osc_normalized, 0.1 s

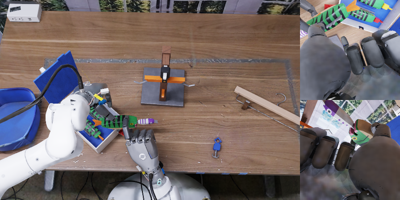R 422 114 162, 97 10 -23, -23 0 -97, 44, tips -75 -135 228, -75 -191 230, -35 -148 128, -15 -150 123, 1 -156 118. L 441 176 217, -28 -16 -95, 90 29 -32, 48, tips -61 142 222, -61 199 222, -27 155 120, -5 155 118, 13 161 109. Camera 53 51 1195, 40 -1 -92, -1 -100 0

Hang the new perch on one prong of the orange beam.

[0.000, 0.000, 0.000, 0.000, 0.000, 0.000, 1.00, 0.000, 0.000, 0.000, 0.000, 0.000, 0.000, 0.000, 0.000, 0.000, 0.000, 0.000, 0.000, 0.000, 0.000, 0.000, 0.004, -0.032, 0.016, 0.087, -0.006, -0.090, -0.05, 0.000, 0.000, 0.000, 0.000, 0.000, 0.000, 0.000, 0.000, 0.000, 0.000, 0.000, 0.000, 0.000, 0.000, 0.000]
